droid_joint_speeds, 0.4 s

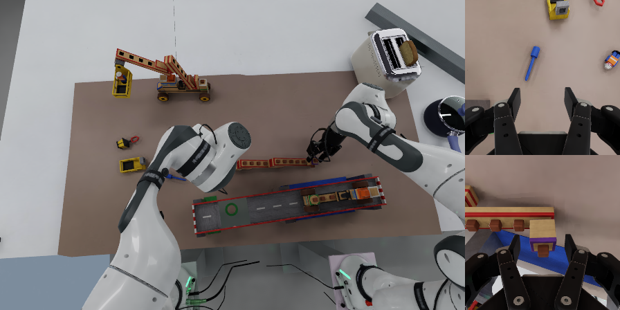R joints -2 24 12 -103 18 98 -2, 492 -222 53, -50 30 -81, 1 -93 -36, 60. L joints -41 1 9 -117 27 101 -128, 480 281 159, -1 50 -87, 100 2 0, 57. Camera 324 140 934, 23 -2 -97, -5 -100 1

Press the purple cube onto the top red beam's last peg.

[0.00, -0.02, 0.00, -0.03, 0.01, 0.02, -0.01, 0.79, 0.00, 0.00, 0.00, 0.00, 0.00, 0.00, 0.00, 0.35]
